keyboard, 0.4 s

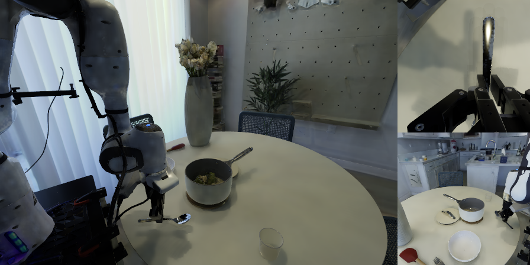R -147 533 502, -1 100 1, 1 -1 100, 10. Camera 584, -1 39 92, 100 2 0

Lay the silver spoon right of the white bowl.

> a46 f1 w94 q21 x10
